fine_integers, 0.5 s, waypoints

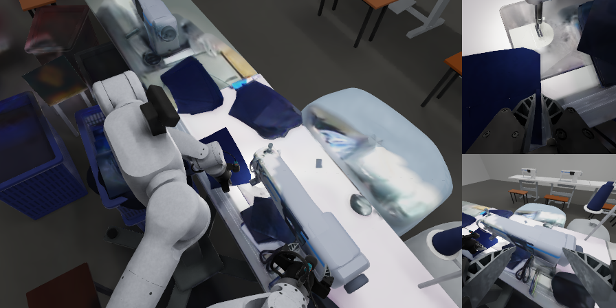R 250 -400 347, 75 31 -59, 38 -92 0, 82. L 242 24 22, 28 -9 -96, -30 -95 0, 9. Camera -29 -472 1180, 26 45 -85, 87 -49 0
24974,-39981,34689,-25981,-5126,-13244,8200,24192,2365,2216,30264,-4720,4559,869

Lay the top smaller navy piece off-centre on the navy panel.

24974,-39981,34690,-25981,-5127,-13244,8200,24257,1810,1845,30291,-4617,4542,2996
